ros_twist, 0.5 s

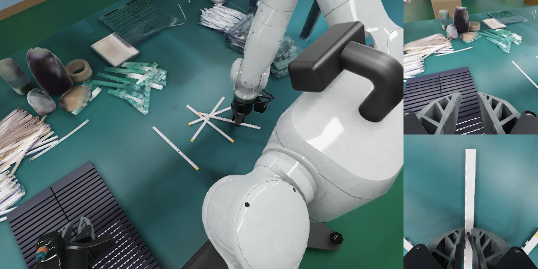R 273 -155 12, 3 2 -100, -49 87 0, 8. L 250 416 256, 76 -30 -58, -36 -93 0, 19. Camera -9 310 798, 36 -36 -86, -71 -71 0

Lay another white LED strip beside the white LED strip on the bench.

right_twist: {linear: {x: 0.001, y: 0.000, z: 0.036}, angular: {x: 0.01, y: 0.00, z: 0.00}}
right_gripper: {position: 0.000}
left_twist: {linear: {x: 0.000, y: 0.000, z: 0.000}, angular: {x: 0.00, y: 0.00, z: 0.00}}
left_gripper: {position: 0.018}
